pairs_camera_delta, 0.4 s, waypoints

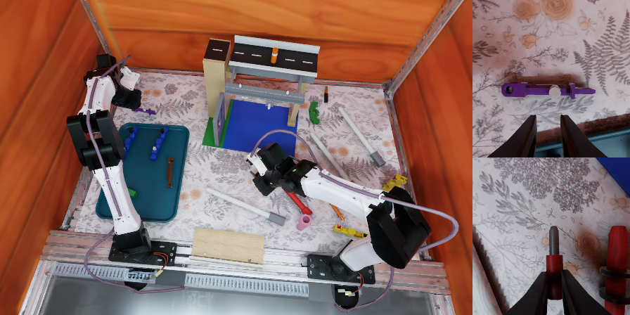R 78 69 945, -33 9 94, 74 -59 32, 12. L -374 -202 1073, 12 9 99, 97 21 -14, 21. Camera 940, 2 -47 -88

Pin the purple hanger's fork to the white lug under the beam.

R: position x=-1 y=-1 z=+0 rotation rx=+0.2 ry=-0.1 rz=+0.1 grip=-12 | L: position x=+7 y=+3 z=+16 rotation rx=-0.2 ry=+0.4 rz=+0.3
